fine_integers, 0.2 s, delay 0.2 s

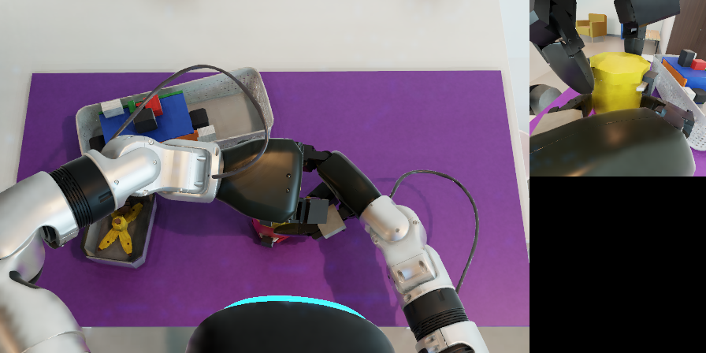R 289 27 71, -31 94 -14, 94 32 5, 54, tips -32 50 137, -33 114 128, -56 41 57. L 278 27 116, 25 -8 -97, -22 -98 2, 70, tips 10 42 133, 9 124 137, 44 42 57. Camera 13 6 855, 37 4 -93, 8 -100 -1
28922,2725,7111,-10150,-14948,-9534,5425,-3174,5045,13682,-3342,11415,12842,-5637,4053,5678,27802,2702,11600,30452,-3265,4002,7005,968,4250,13340,858,12419,13677,4351,4228,5722

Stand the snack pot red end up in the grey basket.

28923,2722,7112,-10150,-14950,-9533,1018,-3173,5052,13681,-3345,11425,12842,-5637,4054,5676,26971,3230,16558,30477,-3202,3931,7660,959,4277,13341,855,12393,13678,4350,4229,5713
